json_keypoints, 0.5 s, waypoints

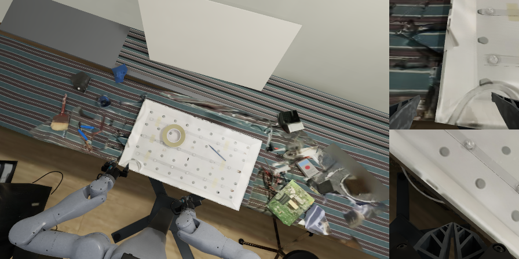R 286 -110 56, 40 12 -91, 61 -78 17, 0. L 330 314 50, 57 5 -82, 10 -99 1, 77. Camera 481 -78 1415, 13 5 -99, 34 -94 0
{"right": {"points": [237.7, -124.5, 164.6, 279.6, -102.5, 53.9, 291.7, -118.0, 57.2]}, "left": {"points": [261.8, 307.6, 147.9, 335.4, 265.9, 50.0, 325.6, 362.2, 49.5]}}

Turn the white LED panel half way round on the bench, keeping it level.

{"right": {"points": [240.9, -124.1, 173.6, 284.4, -101.8, 63.5, 296.5, -117.4, 67.0]}, "left": {"points": [263.1, 308.1, 155.1, 338.0, 265.8, 58.1, 327.8, 363.6, 57.4]}}
